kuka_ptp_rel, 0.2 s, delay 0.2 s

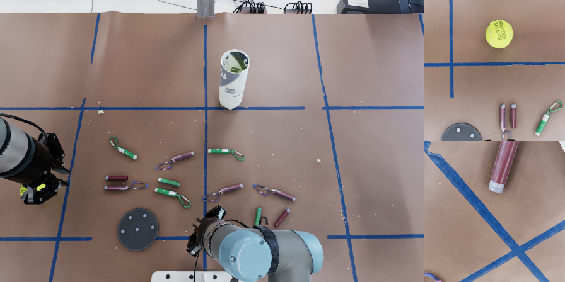R joints 5 -60 100 -69 81 213, 235 9 31, 24 29 -93, -79 61 -1, 14. L joints -35 -103 -135 -73 -114 -154, 322 287 231, 0 0 -100, 100 -2 0, 22. Camera 186 -20 795, 35 -1 -94, -2 -100 1

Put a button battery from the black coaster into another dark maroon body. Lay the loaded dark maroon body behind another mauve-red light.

R: PTP_REL {A1 -1.88, A2 -2.58, A3 2.35, A4 -0.31, A5 -2.67, A6 3.58}
R: GRIP(14.9)
L: GRIP(22.7)
